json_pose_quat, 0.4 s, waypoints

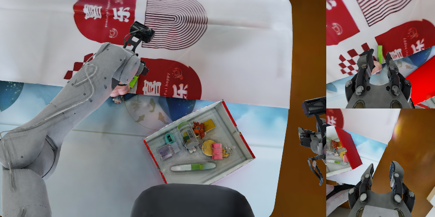R 377 -355 193, 48 15 -87, 29 -96 0, 46. L 555 141 73, 28 -13 -95, -41 -91 1, 31. Camera 189 32 1287, 19 2 -98, 8 -100 0
{"right": {"position": [0.377, -0.355, 0.193], "rotation": [0.038, -0.955, -0.143, -0.255], "gripper": 0.046}, "left": {"position": [0.555, 0.141, 0.073], "rotation": [0.035, 0.966, -0.204, 0.152], "gripper": 0.031}}

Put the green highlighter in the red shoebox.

{"left": {"position": [0.551, 0.142, 0.017], "rotation": [0.032, 0.967, -0.204, 0.151], "gripper": 0.030}}
